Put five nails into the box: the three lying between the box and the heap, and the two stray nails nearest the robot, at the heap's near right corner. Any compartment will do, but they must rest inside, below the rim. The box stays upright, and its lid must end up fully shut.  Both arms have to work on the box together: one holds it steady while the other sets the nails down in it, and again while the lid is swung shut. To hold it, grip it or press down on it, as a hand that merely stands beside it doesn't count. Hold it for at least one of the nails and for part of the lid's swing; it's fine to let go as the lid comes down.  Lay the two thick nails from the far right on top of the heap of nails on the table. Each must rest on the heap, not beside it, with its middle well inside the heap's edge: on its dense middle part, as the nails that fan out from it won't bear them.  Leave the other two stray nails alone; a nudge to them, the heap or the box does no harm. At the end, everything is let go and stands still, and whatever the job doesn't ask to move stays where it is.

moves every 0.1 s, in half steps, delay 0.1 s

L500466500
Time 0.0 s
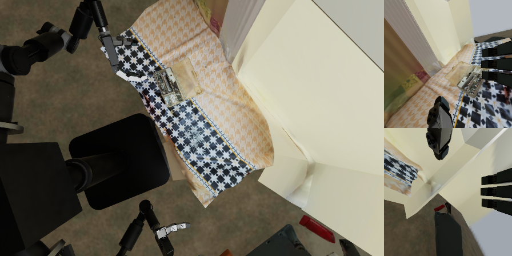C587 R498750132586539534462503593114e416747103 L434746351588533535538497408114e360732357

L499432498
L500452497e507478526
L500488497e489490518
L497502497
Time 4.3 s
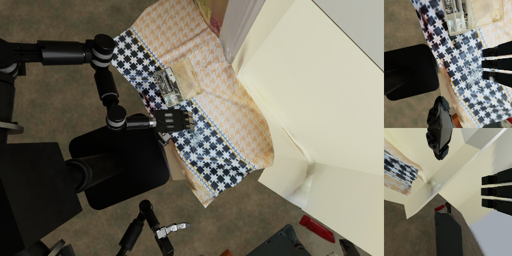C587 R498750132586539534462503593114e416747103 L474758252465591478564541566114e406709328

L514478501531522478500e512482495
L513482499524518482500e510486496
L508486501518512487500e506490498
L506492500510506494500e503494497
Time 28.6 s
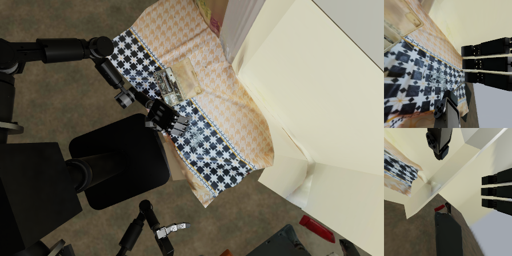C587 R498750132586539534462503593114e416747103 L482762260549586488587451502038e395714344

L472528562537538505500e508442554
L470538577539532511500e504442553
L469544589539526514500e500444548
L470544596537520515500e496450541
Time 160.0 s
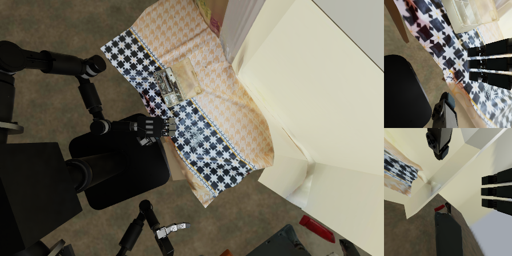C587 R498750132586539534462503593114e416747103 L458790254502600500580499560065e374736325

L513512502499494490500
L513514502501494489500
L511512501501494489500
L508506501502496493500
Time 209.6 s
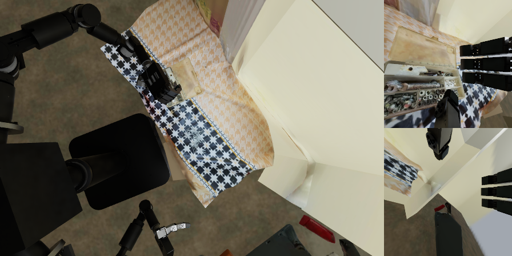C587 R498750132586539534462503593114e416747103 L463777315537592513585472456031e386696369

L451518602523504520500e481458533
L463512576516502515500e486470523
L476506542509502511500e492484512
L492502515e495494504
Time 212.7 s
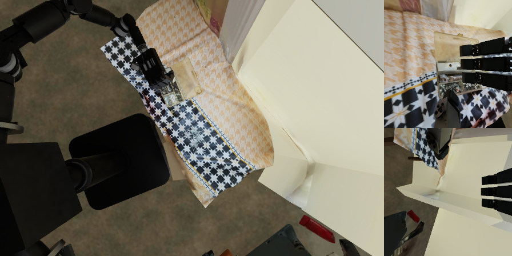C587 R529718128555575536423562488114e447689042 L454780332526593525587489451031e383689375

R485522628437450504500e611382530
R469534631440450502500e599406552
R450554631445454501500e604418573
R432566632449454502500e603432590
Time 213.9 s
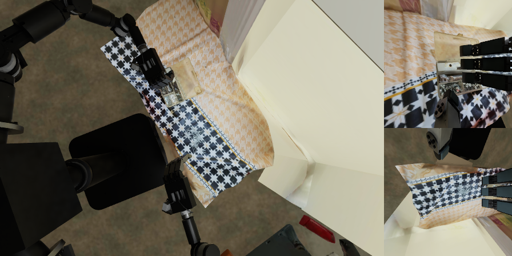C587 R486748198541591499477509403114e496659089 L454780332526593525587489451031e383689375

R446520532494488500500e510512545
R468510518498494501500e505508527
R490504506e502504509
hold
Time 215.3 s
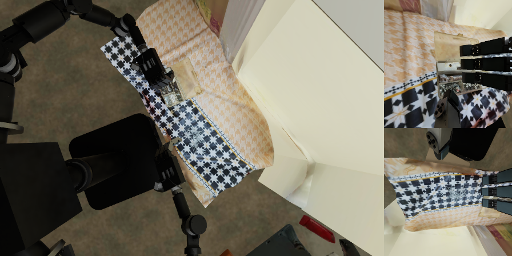C587 R479759218548587491479502402114e499669112 L454780332526593525587489451031e383689375

R499530610501516489500e489556587
R489526621503522495500e480566592
R479518628507526499500e470572593
R468512630510530502500e457578594
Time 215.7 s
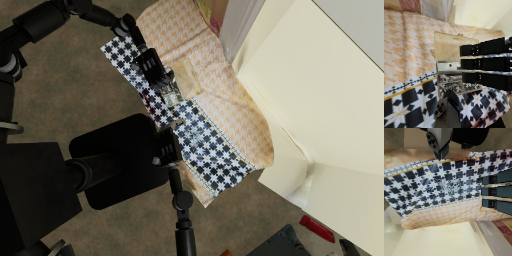C587 R479764241550585486466505406114e496680128 L454780332526593525587489451031e383689375

R458506625512536508500e445580591
R456498619513540512500e433580588
R452496606513544518500e421578580
R450496589514548525500e413574574
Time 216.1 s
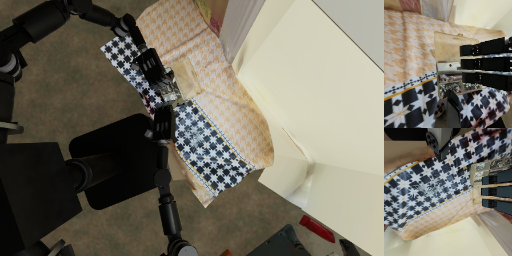C587 R470764270536591480436508424114e482698149 L454780332526593525587489451031e383689375

R449500569512550526500e407568563
R453506549511550528500e402560555
R454512532508550530500e402552546
R456516517505548530500e404542539
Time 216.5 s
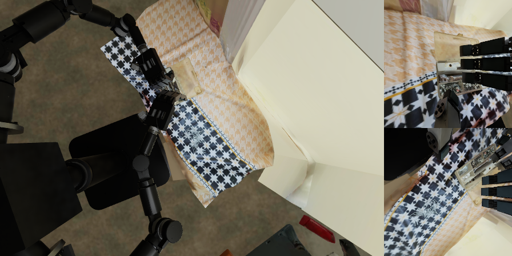C587 R461765281507598480411497454114e462711161 L454780332526593525587489451031e383689375

R456520501502544530500e412532530
R462522491500540527500e420524525
R464522486499536523500e429516520
R470520484497530518500e442510516
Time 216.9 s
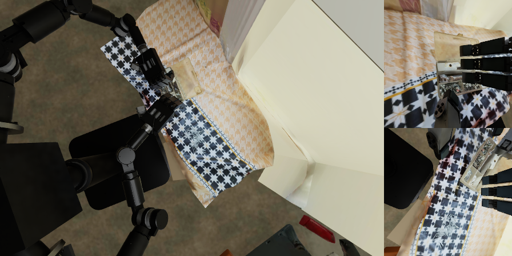C587 R454770280481597482404478484114e446717167 L454780332526593525587489451031e383689375

R478514487498520513500e460506509
R488510492498510507500e477504504
R493504498e491502502
hold
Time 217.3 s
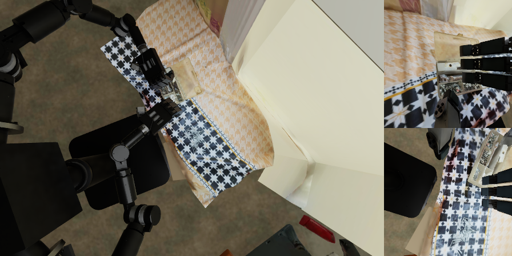C587 R451772279473595484404472493114e439719169 L454780332526593525587489451031e383689375

hold
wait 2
R499510498 L500502500
R497520500 L500506500
R497522500 L500506500
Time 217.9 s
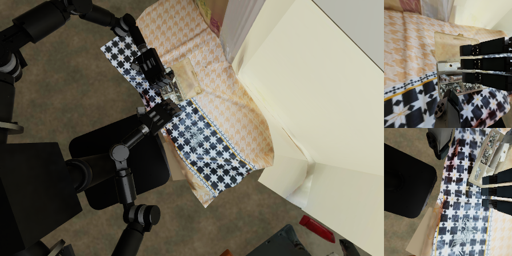C587 R451773278473595484404472494114e439719169 L454780333526593525587489451031e383689375

R497518500 L499506498
R499516498 L500504500
R499516498 L500504500
R499514498 L500504500
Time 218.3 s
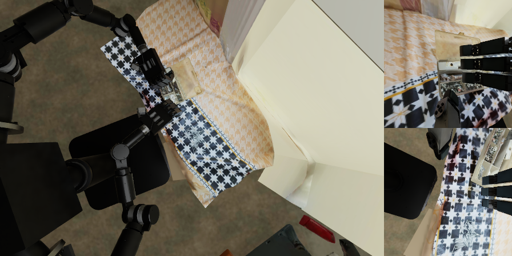C587 R450777278473595484404472494114e437719169 L454781333525593525587490451031e383690375

R497512500 L500504500
R498512501
R500510500 L500502500
R499510498502502499500 L500504500
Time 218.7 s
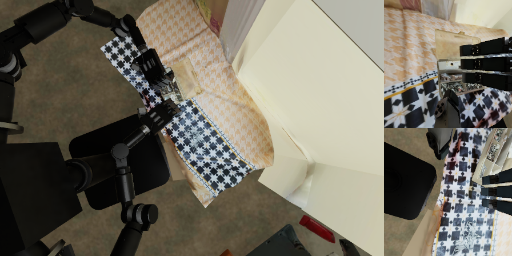C587 R450780279473595484404472494114e436719169 L454782333525593525587490451031e383690374

R499510498
R499508498 L500502500500500497500
R499508498 L500502500
R499508498
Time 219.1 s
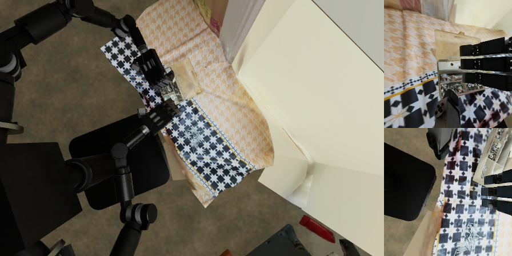C587 R450781279474595485404473494114e435719169 L454783333527593525587489451031e383691374

R497506500 L500502500
R498506501 L500502500
R500506500 L500502500
R499506498 L500502500
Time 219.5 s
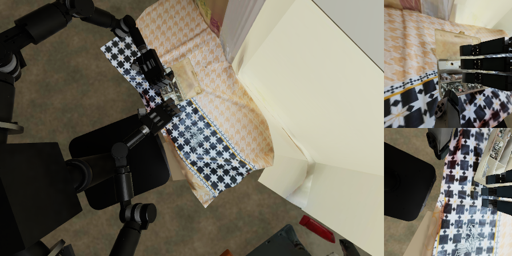C587 R450782279474595485404473494114e435719169 L454783333526593525587489451031e383691374

R499506498 L500502500
R499506498
L500504500
L500506500
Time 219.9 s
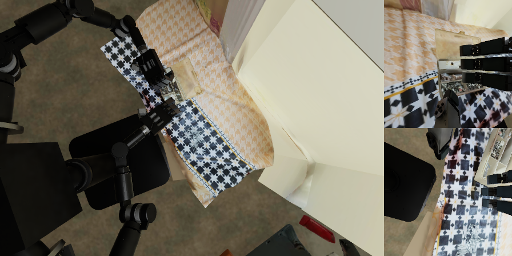C587 R450783278474595485404473494114e434719169 L454783333526593525587489451031e383691374

L500506500
L500504500
L502504499
hold
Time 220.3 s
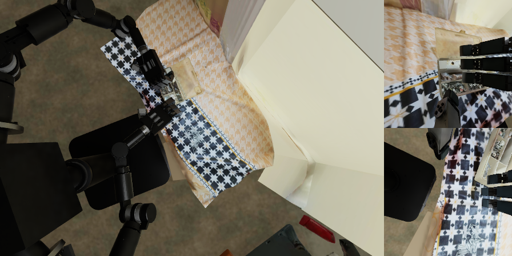C587 R450783278474595485404473494114e434719169 L454784333526593525587489451031e384692373

hold
hold
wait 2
L500500500498500501527
L498500501500498503527
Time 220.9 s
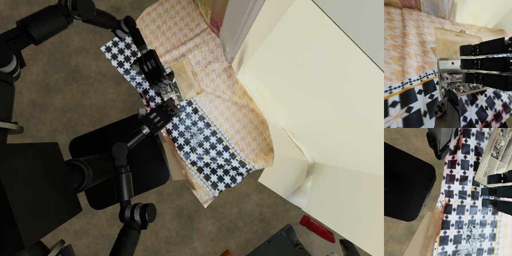C587 R450783278474595485404473494114e434719169 L454784333526593525587489451041e384692373

L500500500501500502506
hold
L500478500
L500458500
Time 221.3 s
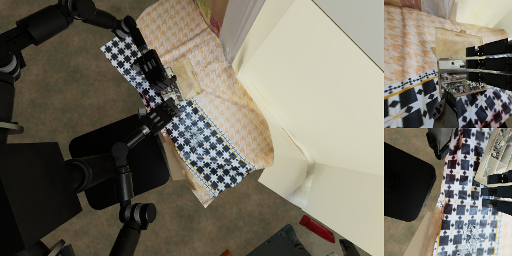C587 R450783278474595485404473494114e434719169 L454784332526593525587489451056e384692373

L501468502
L500486503
L498494501
hold
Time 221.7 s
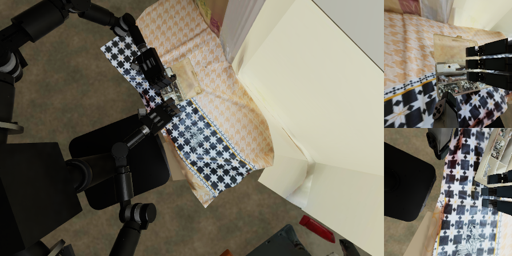C587 R450783278474595485404473494114e434719169 L455778332526593525587489451057e382687376

hold
hold
L497486500500500500520
L496472498500500500520
L496468498500500500524
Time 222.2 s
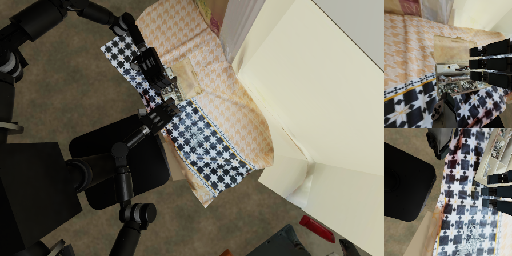C587 R450783278474595485404473494114e434719169 L454775332526593525587489451077e381684378

L494468500500498500518
L494468500500498500524
L494468500500500500519
L497480500500500500505
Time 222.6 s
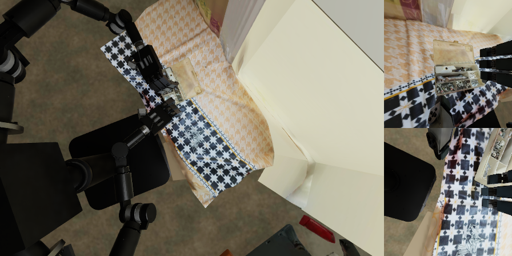C587 R450783278474595485404473494114e434719169 L453768331526593525587488452114e378680381

L501494502
hold
hold
L499508496500500506500
L496516493498500513500
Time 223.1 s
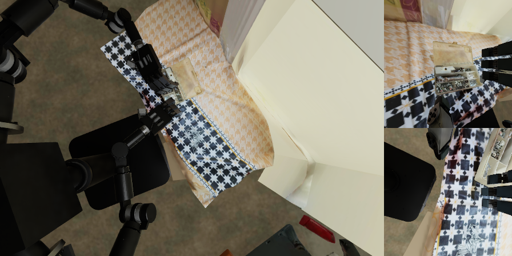C587 R450783278474595485404473494114e434719169 L452768331524594524587490452114e378679381

L498518491498500513500
L499516493498500510500
L499514493498502510500
L499512493498502510500
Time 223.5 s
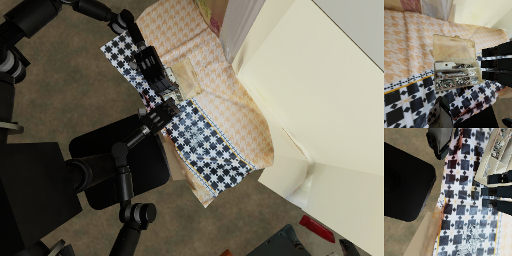C587 R450783278474595485404473494114e434719169 L452771330516596523588497452114e381680379

L500510494500500506500
L499508496500500506500
L498508494498500507500
L499510496500500506500
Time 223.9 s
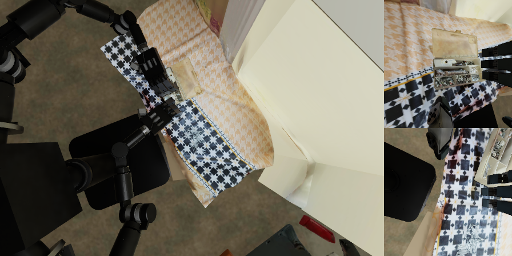C587 R450783278474595485404473494114e434719169 L452773329512597522588501452114e383681377

L499508496500500506500
L499506496500500506500
L500506497
L500506497498500504500
